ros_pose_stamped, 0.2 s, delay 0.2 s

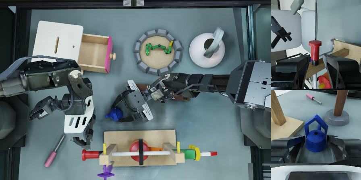R 20 58 21, -44 81 -39, 88 47 -1, 44. L -63 123 203, -77 -1 -64, 64 2 -77, 23. Camera 2 -8 858, 12 0 -99, -1 -100 0
right_pose: {position: {x: 0.0200, y: 0.0576, z: 0.0207}, orientation: {x: -0.430, y: -0.713, z: -0.281, w: 0.478}}
right_gripper: {position: 0.0442}
left_pose: {position: {x: -0.0628, y: 0.1228, z: 0.2026}, orientation: {x: -0.633, y: -0.647, z: 0.300, w: 0.300}}
left_gripper: {position: 0.0233}

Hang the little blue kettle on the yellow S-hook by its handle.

right_pose: {position: {x: 0.0207, y: 0.0467, z: 0.1149}, orientation: {x: -0.483, y: -0.658, z: -0.353, w: 0.458}}
right_gripper: {position: 0.0000}
left_pose: {position: {x: -0.0628, y: 0.1227, z: 0.2026}, orientation: {x: -0.633, y: -0.648, z: 0.300, w: 0.300}}
left_gripper: {position: 0.0241}
